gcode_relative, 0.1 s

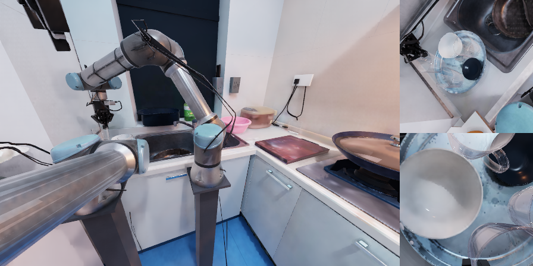R 453 327 342, -11 4 -99, -86 49 11, 7. L -20 169 695, 52 24 -82, -58 -61 -54, 87. Camera -425 -63 607, 89 -25 -38, -26 -97 1

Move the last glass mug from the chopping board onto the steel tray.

T1 G91 G1 X-0.1 Y-0.1 Z-6.8 A0.0 B0.0 C0.0 S0.0
T2 G91 G1 X0.0 Y0.0 Z0.0 A0.0 B0.0 C0.0 S87.6
